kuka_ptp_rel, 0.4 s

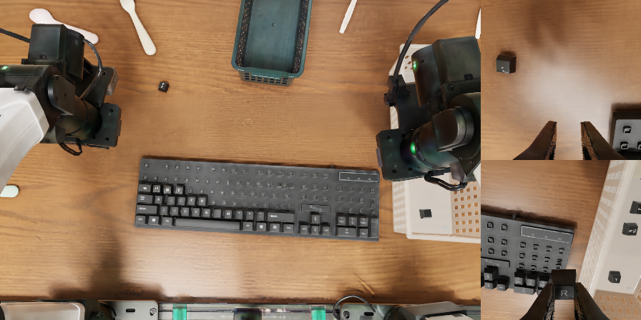R joints 8 83 64 -67 0 -1, 256 -219 144, 6 0 -100, 14 -99 0, 14. L joints -1 97 64 -50 0 6, 314 252 78, 9 1 -100, -10 -99 -2, 19. Camera 133 3 719, 21 2 -98, 1 -100 -2

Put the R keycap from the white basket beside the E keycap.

R: PTP_REL {A1 21.41, A2 10.53, A3 5.56, A4 4.69, A5 0.83, A6 24.22}
R: GRIP(8.2)
L: PTP_REL {A1 7.15, A2 10.37, A3 8.40, A4 0.75, A5 -0.85, A6 10.18}
L: GRIP(17.7)
